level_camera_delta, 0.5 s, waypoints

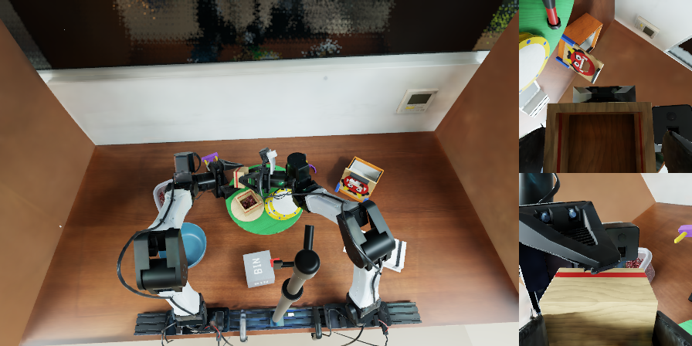R -62 774 501, -98 11 18, 21 58 79, 55. L -81 775 505, 90 26 34, 2 -82 58, 75. Camera 1012, -1 83 55, 100 2 0

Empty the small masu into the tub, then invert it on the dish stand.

R600528464471522477459 L456477483506497510501
